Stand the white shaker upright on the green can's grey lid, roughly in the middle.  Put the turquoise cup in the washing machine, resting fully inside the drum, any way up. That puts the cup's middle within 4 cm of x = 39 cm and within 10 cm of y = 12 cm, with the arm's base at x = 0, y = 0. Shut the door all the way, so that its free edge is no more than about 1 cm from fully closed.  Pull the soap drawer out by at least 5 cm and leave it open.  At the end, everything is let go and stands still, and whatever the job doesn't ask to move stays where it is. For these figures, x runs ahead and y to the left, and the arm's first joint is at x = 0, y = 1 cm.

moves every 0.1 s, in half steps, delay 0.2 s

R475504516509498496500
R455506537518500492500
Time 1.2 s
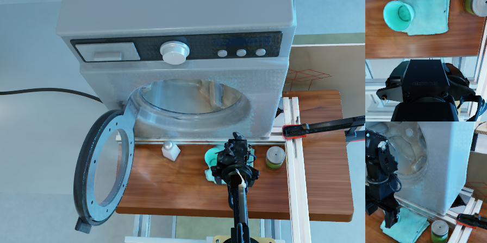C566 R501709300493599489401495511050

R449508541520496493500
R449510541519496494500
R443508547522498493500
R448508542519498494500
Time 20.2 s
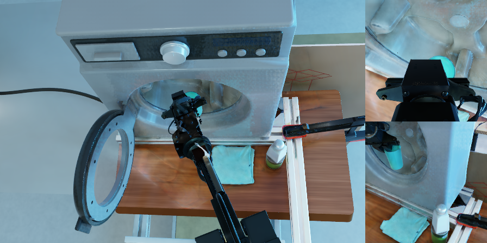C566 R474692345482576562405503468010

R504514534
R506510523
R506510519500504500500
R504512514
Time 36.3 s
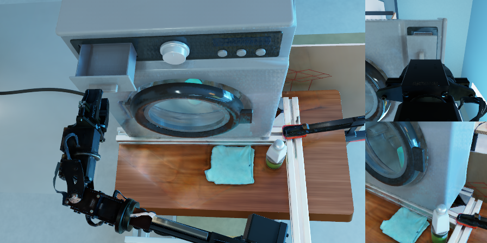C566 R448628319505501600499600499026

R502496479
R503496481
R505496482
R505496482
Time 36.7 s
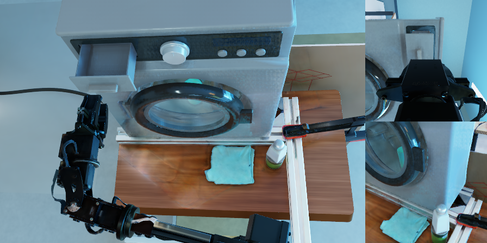C566 R449628316505501600499600499026

R505496482
R504498488
R504500493
R505500496
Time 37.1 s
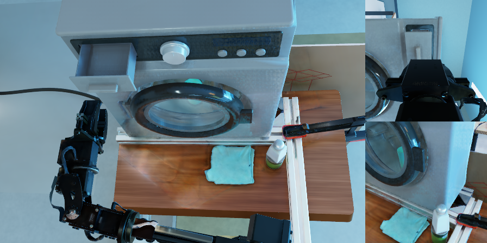C566 R449627313505501600499600499026

R505500496
R505500496
R504500497
R504500497
hold
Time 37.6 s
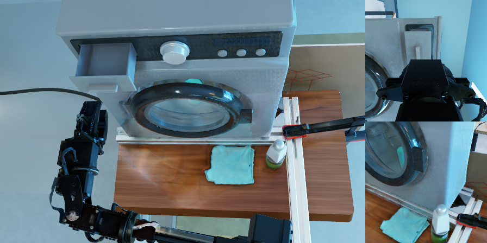C566 R449627313505501600499600499026

hold
hold
hold
hold
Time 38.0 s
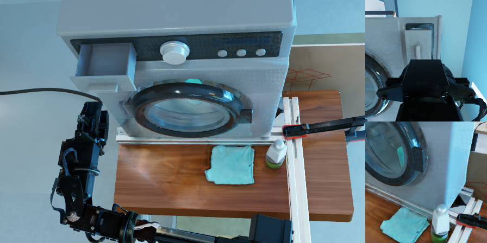C566 R449627313506501600499600499026

hold
hold
hold
hold
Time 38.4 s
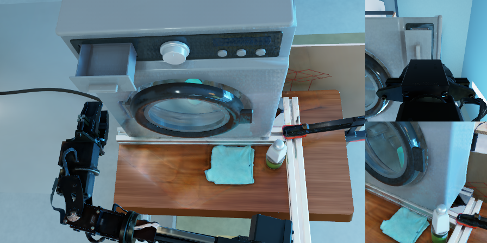C566 R449627313506501600499600499026

hold
hold
hold
hold
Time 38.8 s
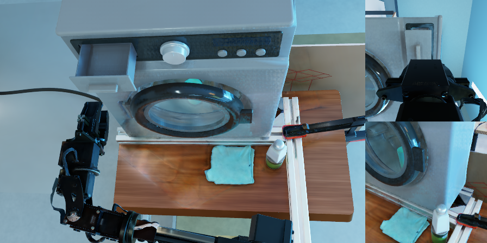C566 R449627313506501600499600499026

hold
hold
hold
hold
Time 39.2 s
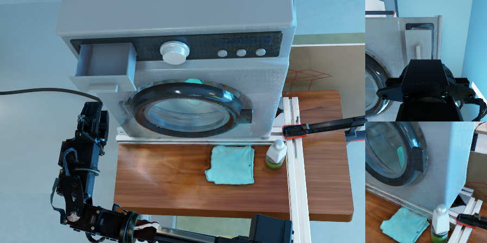C566 R449627313506501600499600499026

done
